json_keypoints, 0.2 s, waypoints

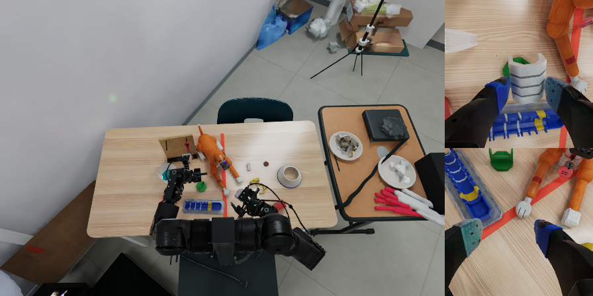R 213 -53 124, 51 63 -59, 80 -60 5, 50. L 326 132 110, 32 -25 -91, 1 -96 27, 34. Camera -122 -6 1276, 46 1 -89, -2 -100 -1
{"right": {"points": [151.6, -127.7, 194.9, 184.8, -31.7, 122.1, 240.5, -73.7, 125.6]}, "left": {"points": [287.3, 162.0, 220.1, 325.7, 106.2, 117.5, 325.4, 157.9, 103.3]}}

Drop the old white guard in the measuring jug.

{"right": {"points": [161.1, -106.1, 185.4, 182.6, -9.0, 109.6, 243.1, -45.4, 113.1]}, "left": {"points": [293.0, 196.9, 230.8, 332.7, 157.4, 124.2, 334.5, 176.8, 119.5]}}
